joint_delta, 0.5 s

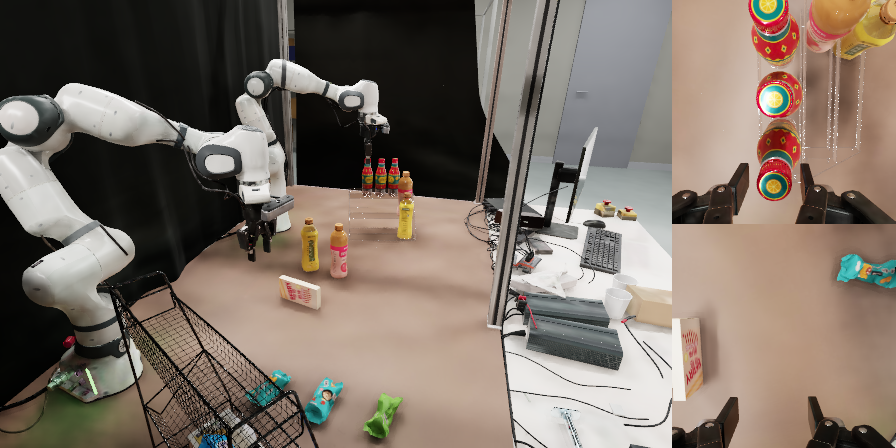R joints -5 -31 44 -140 22 115 38, 304 -237 271, 0 -1 -100, -25 -97 1, 60. L joints 16 -22 2 -133 2 112 3, 413 680 327, 1 0 -100, 27 -96 0, 46. Camera 810 -1182 805, -26 88 -39, 96 28 0

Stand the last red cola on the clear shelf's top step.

R500500500500500500500501 L500495500591497400499514
